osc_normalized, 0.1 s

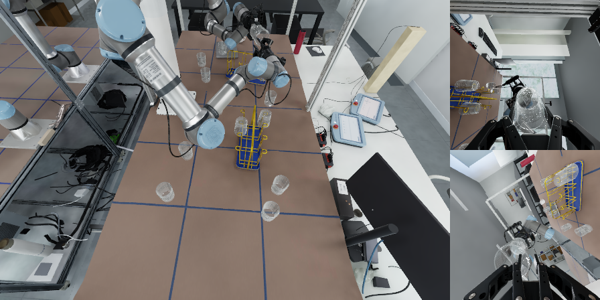R 536 -53 488, -30 95 5, -49 -11 -86, 33. L 531 17 519, 33 -94 -1, 0 -1 100, 71. Camera 403 -1122 1004, -2 57 -82, 100 5 1

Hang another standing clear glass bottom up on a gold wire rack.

[0.010, -0.029, 0.024, 0.005, 0.000, 0.003, -0.70, -0.008, 0.029, 0.025, 0.000, 0.000, 0.000, 0.09]
